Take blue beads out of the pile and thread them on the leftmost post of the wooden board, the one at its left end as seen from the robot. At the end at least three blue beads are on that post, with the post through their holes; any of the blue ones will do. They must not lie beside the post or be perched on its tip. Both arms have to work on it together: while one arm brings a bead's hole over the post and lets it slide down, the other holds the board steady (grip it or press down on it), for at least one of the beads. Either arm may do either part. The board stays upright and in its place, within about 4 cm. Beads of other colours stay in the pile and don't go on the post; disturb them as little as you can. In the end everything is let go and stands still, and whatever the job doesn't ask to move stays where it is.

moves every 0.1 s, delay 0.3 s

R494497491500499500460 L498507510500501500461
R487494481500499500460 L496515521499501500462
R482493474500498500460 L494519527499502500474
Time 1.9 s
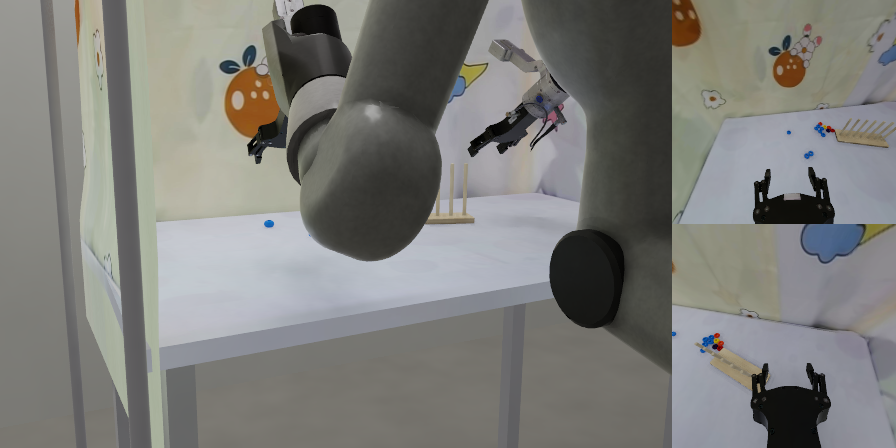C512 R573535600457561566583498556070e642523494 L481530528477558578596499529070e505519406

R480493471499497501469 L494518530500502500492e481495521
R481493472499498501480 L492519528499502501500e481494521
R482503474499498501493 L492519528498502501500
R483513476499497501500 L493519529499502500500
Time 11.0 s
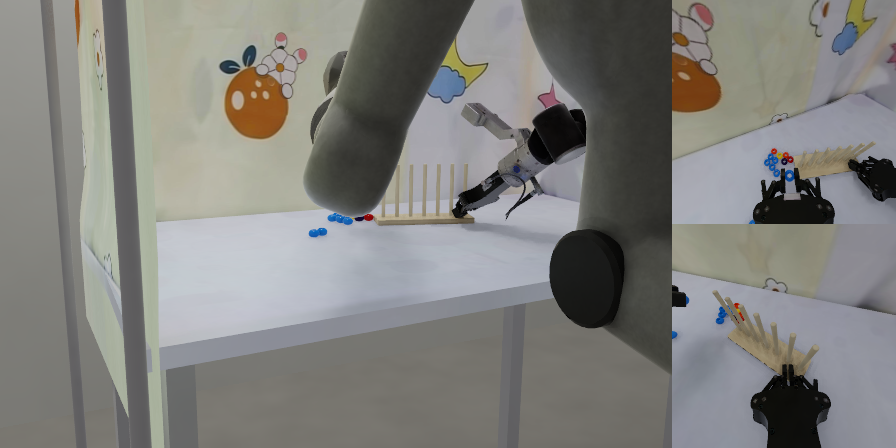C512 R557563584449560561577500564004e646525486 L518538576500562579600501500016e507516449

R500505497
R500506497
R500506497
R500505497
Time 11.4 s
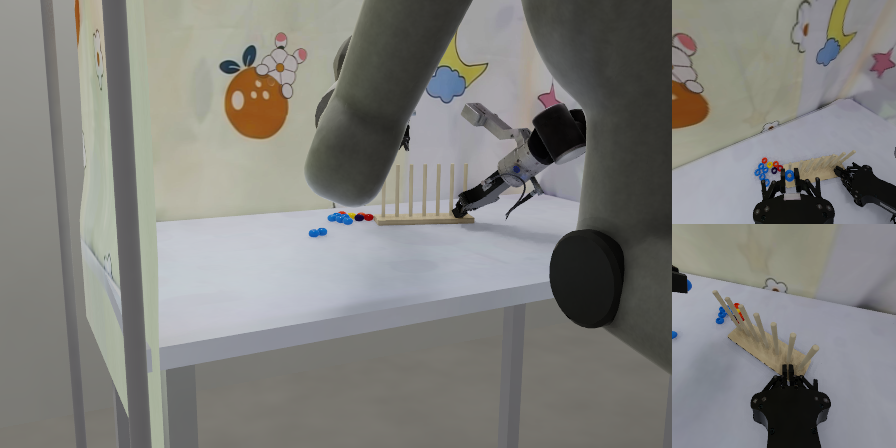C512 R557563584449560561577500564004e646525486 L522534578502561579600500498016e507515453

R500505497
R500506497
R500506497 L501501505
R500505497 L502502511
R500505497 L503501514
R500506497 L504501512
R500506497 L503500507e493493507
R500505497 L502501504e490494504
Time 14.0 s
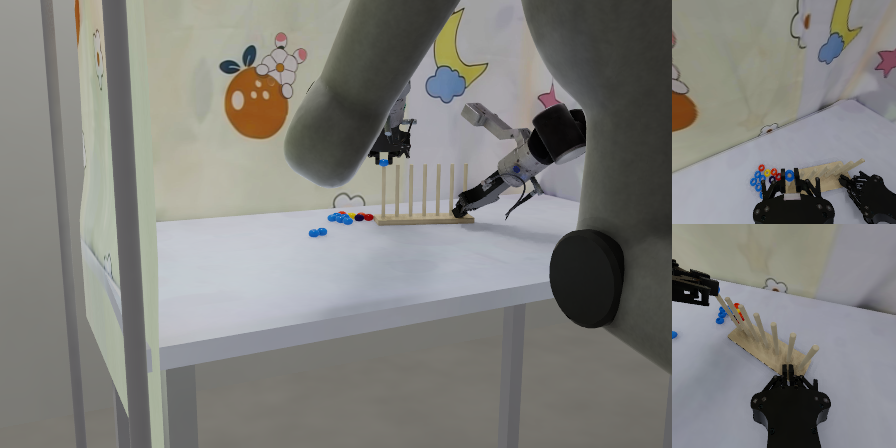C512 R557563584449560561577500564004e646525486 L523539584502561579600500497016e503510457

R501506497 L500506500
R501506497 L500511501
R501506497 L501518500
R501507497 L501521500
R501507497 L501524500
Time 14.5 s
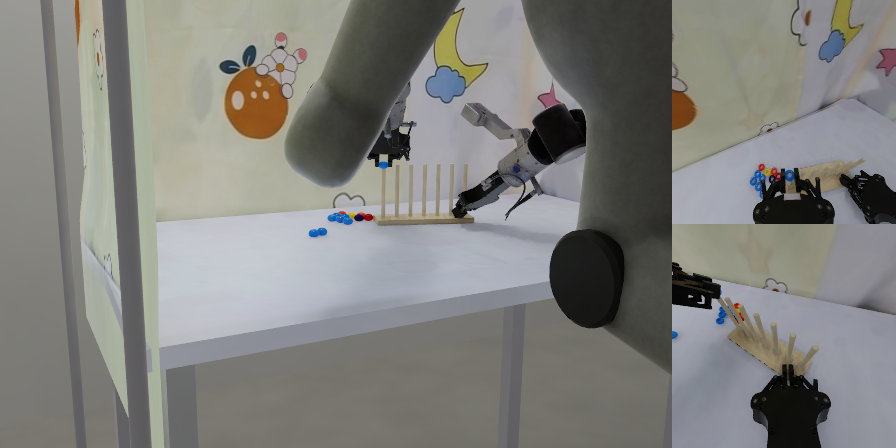C512 R557563584449560561577500564004e646525486 L523540584502561579600501498016e503510457

R501507497 L501524500
R501507497 L501522500
R501507497 L501520500
R501507497 L501511500500500499514
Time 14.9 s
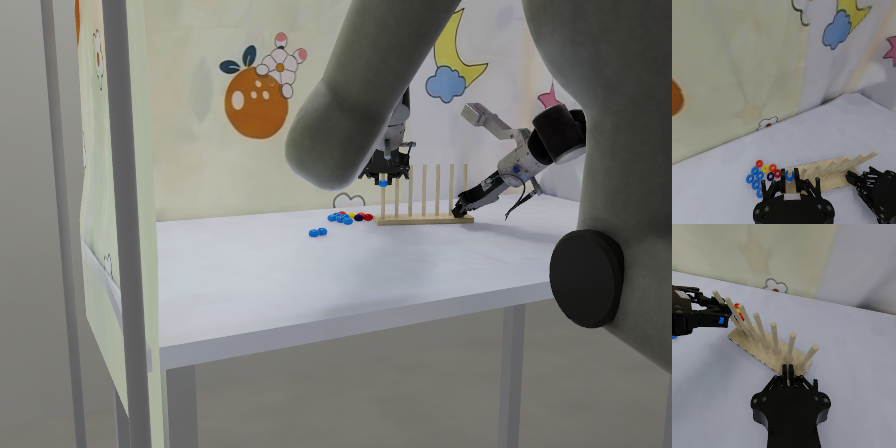C512 R557563584449560561577500564004e646525486 L523550584501561579600501498016e504511456

R501507497 L501503500500500499505
R501507497 L501499501
R501507497 L501498501
R501507497 L502498501
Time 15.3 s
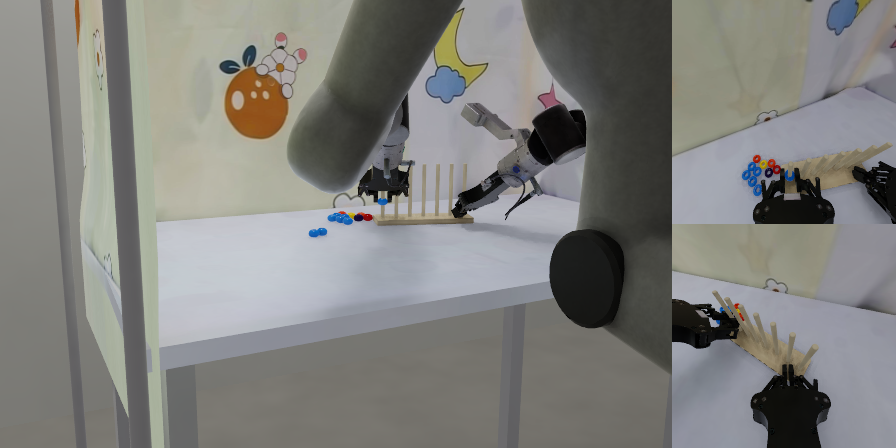C512 R557563584449560561577500564004e646525486 L523556584501562578600501498023e504512456

R501507497 L501498501
R501507497 L501498501
R501507497 L501495489
R501507497 L500491478
R501507497 L489498471500497500500
R501507497 L480502470500495500500
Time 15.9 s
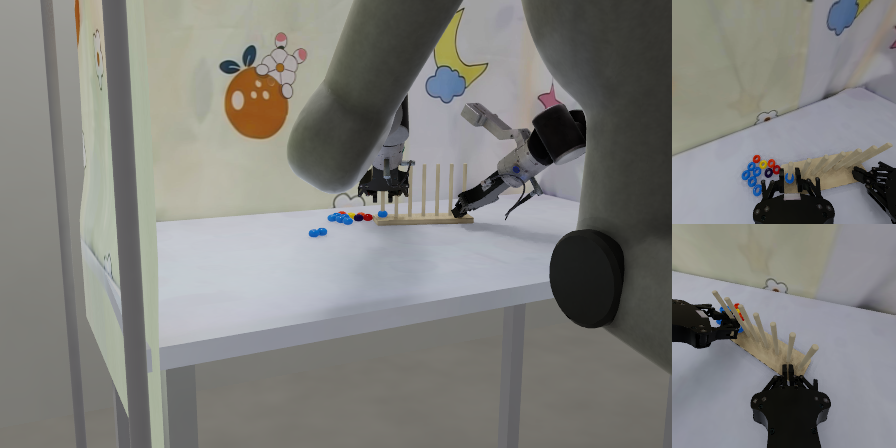C512 R557563584449560561577500564003e646525486 L524554583502561579600500498020e504513453

R501507497 L485505479499496500500
R501507497 L483505482499495501511
R501507497 L478505479500494500511
R501507497 L472508474500493500507
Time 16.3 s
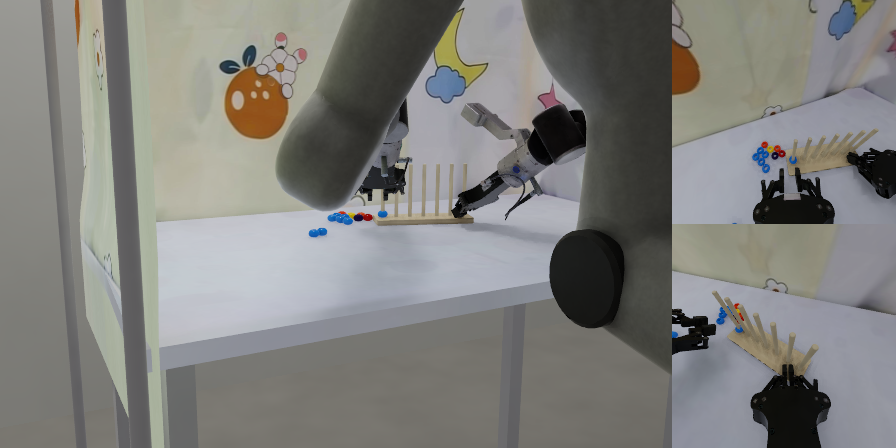C512 R557563584449560561577500564003e646525486 L518554573498561579600500503020e501516444

R501507497 L481506482499495501500
R501507497 L482506482499495500500
R501507497 L477505478500493500500
R501507497 L474508475499493501500
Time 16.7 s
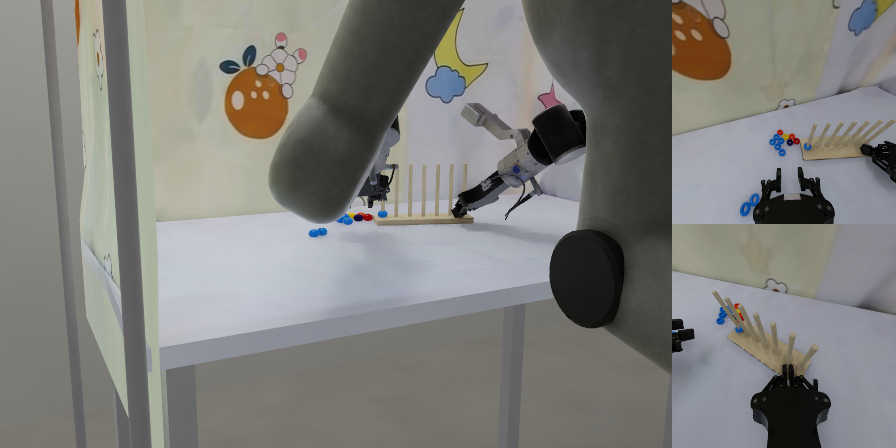C512 R557563584449560561577500564003e646525486 L510556565491561578599500511031e500517436

R501507497 L483506482500495500500
R501507497 L485504486500496500500
R501507497 L487504487499496500500
R501507497 L487503489500496500500
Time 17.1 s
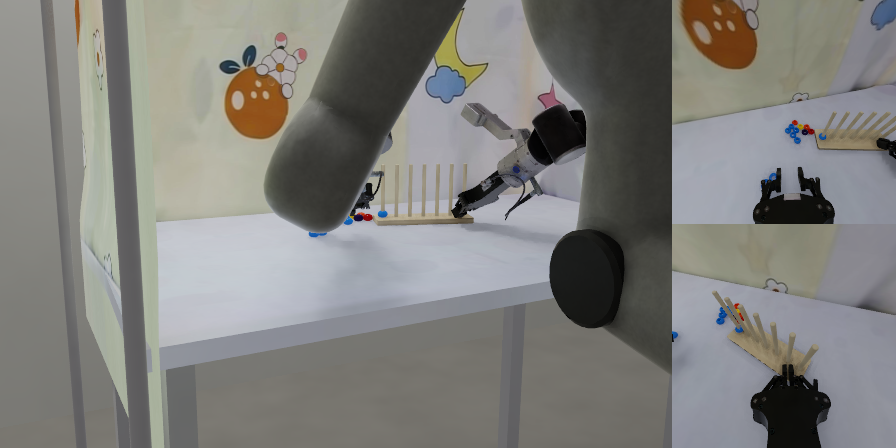C512 R557563584449560561577500564003e646525486 L502557557485561578598500520031e499518429

R501507497 L490502490
R501507497 L491503491500498500500
R501507497 L493502494
R501507497 L494502494499498501500
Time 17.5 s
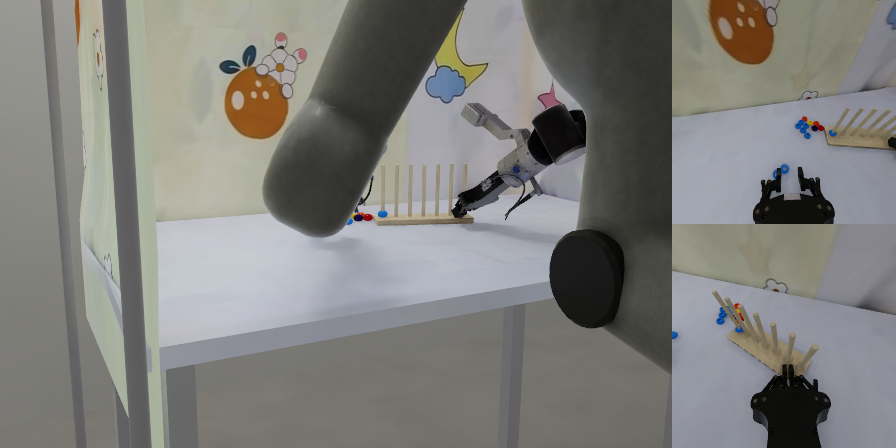C512 R557563584449560561577500564003e646525486 L497558553481561577597499524031e499519425

R501507497 L494501494
R501507497 L495502494500499500500
R501507497 L495502495
R501507497 L497501497
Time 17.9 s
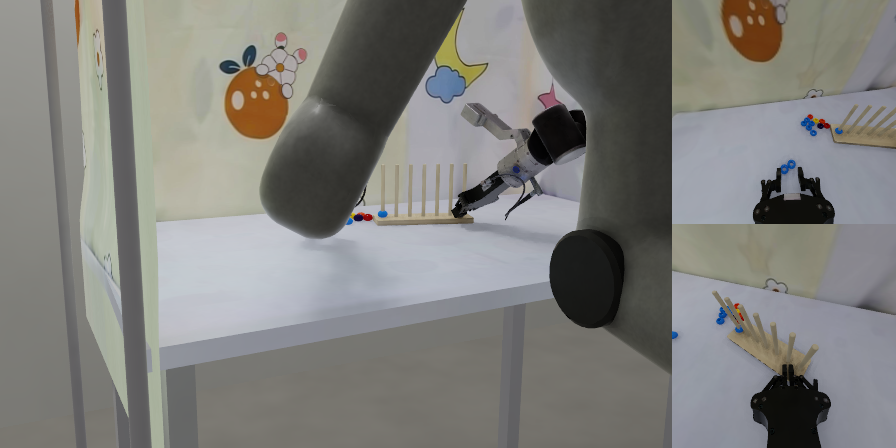C512 R557563584449560561577500564003e646525486 L495559550479561576596500526031e498518422

R501507497
R501507497
R501507497
R501507497
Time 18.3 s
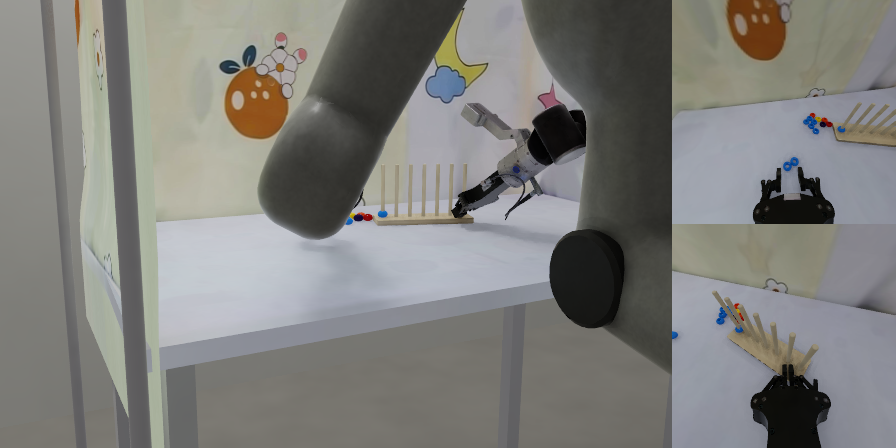C512 R557563584449560561577500564003e646525486 L494559549479561576596500527031e498518421

R501507497
R501507497
R501507497
R501507497 L499503502
R501507497 L498507505
R501507497 L497510506
R501507497 L499510506
R501507497 L499509504
R501507497 L500508503
R501507497 L499504506
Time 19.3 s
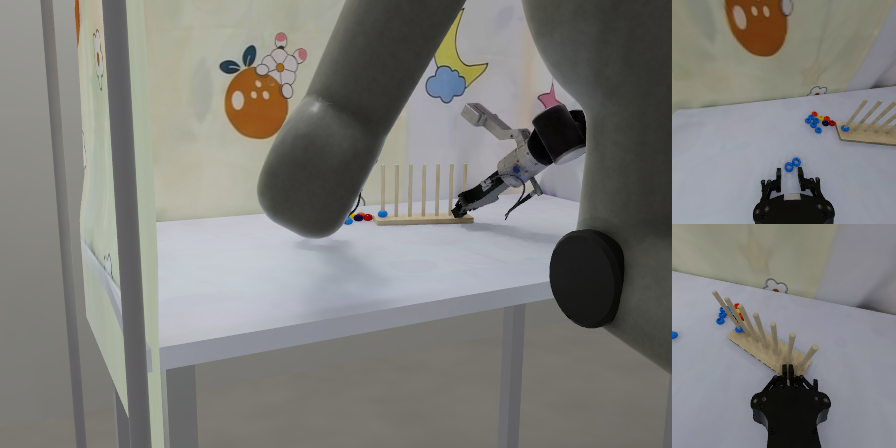C512 R557563584449560561577500564003e646525486 L493563551479561576596500527031e498518422

R501507497 L499502510
R501507497 L498500510
R501507497 L498500508
R501507497 L499500505
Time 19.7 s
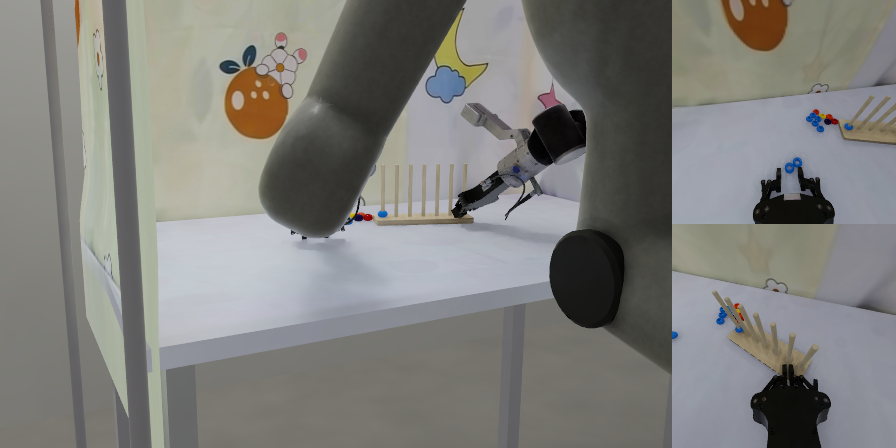C512 R557563584449560561577500564003e646525486 L492565552479561576596500527031e498518424

R501507497 L500500503
R501507497 L501500502500499500477
R501507497 L501500501500499500477
R501507497 L501496501500500500486
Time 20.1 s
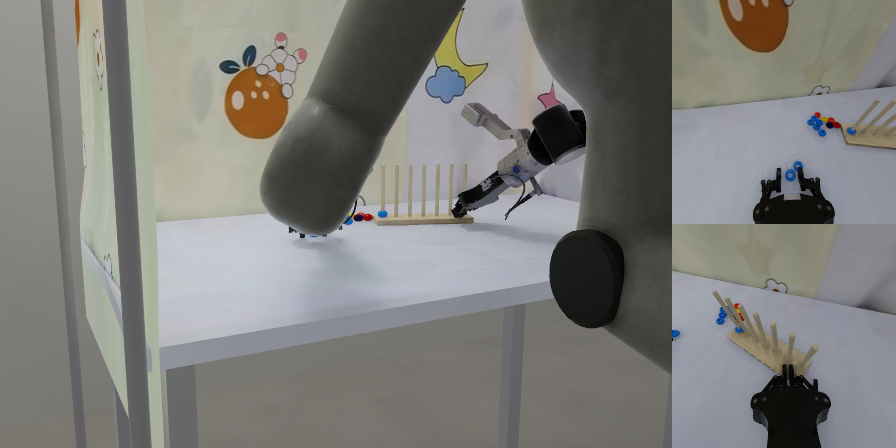C512 R557563584449560562577500564003e646525486 L492565554479561576596500527031e499518426

R501507497 L500492501500500500491
R501507497 L499484501500500500491
R501507497 L499478501500500501491
R501507497 L498484502
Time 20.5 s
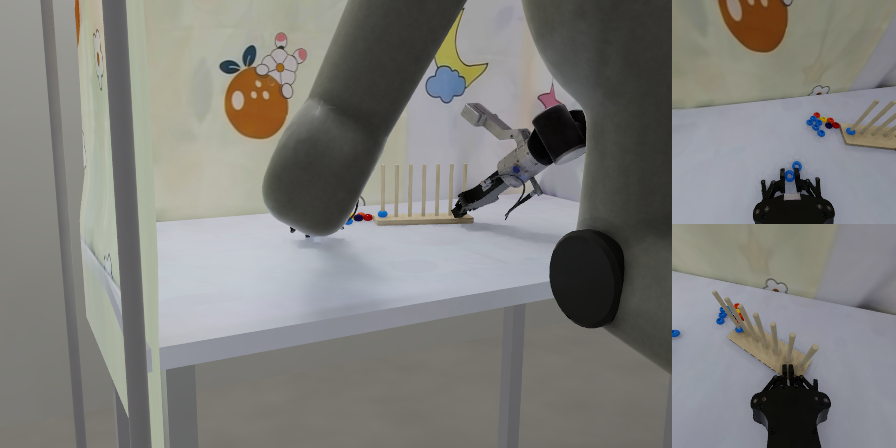C512 R557563584449560562577500564003e646525486 L492564554479562576596499527017e499518426

R501507497 L499494501
R501507497
R501507497
R501507497
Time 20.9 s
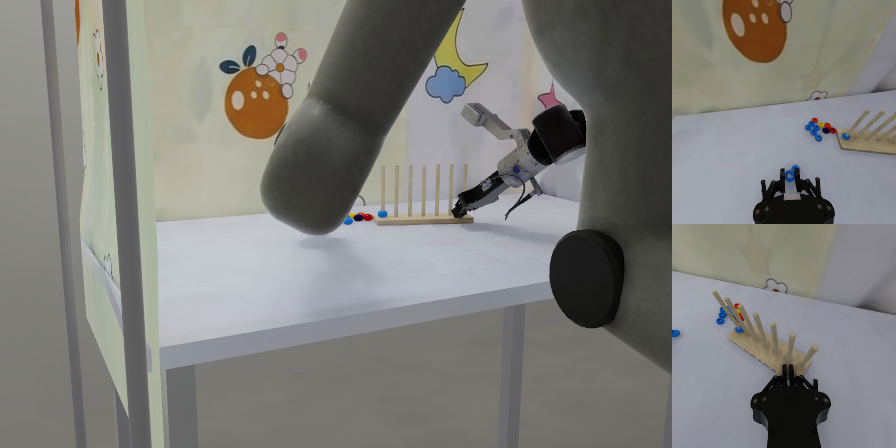C512 R557563584449560562577500564003e646525486 L492559554478562576596500527017e498518427

R501507497
R501507497
R501507497
R501507497 L510497508500502500490
R501507497 L519495515500504500490
R501507497 L526489520501506499490
R501507497 L528486521500506499490
R501507497 L527485521500506500490
R501507497 L531477525501509500490
